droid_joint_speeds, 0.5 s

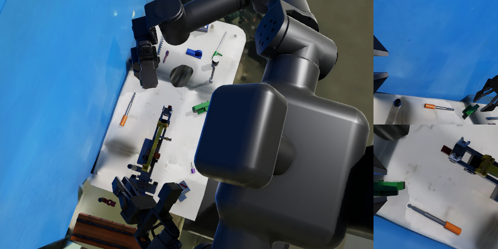R joints -24 -54 45 -110 27 12 74, 377 -214 96, 3 20 -98, 88 46 13, 29. L joints 46 53 -9 -152 -36 26 -10, 299 142 228, 78 -46 -42, -57 -24 -79, 22. Camera 124 99 1150, 6 -18 -98, -95 -32 0

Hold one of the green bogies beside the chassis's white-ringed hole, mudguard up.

[0.00, 0.10, 0.05, 0.16, 0.05, -0.07, -0.07, 0.73, 0.00, 0.00, 0.00, 0.00, 0.00, 0.00, 0.00, 0.77]
